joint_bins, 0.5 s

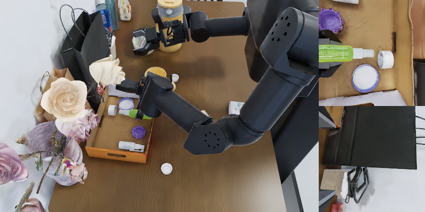R joints 19 -10 0 -107 -7 11 5, 471 -242 168, 96 12 -25, 13 -99 2, 107. L joints -22 16 -47 -85 83 48 65, 413 38 42, 35 -2 -94, -9 -100 -1, 31. Camera 275 698 950, 5 -61 -79, -100 -7 -1

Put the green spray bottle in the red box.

128 128 128 128 128 128 128 255 121 130 114 139 132 114 121 29
